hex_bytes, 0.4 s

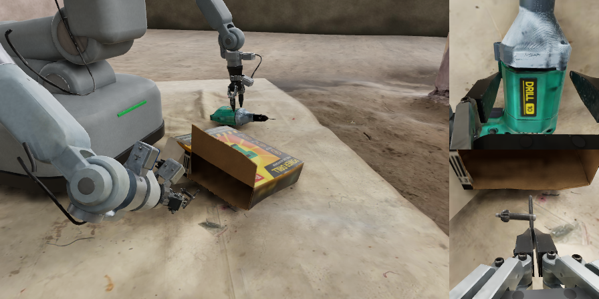R -91 450 700, 40 58 71, 81 14 -56, 4. L 58 451 1473, 8 100 -5, -45 -1 -89, 75. Camera 532, 0 41 91, 100 0 0

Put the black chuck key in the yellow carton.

9529FCA0079D8D68AEFFF7977E487280280882E010
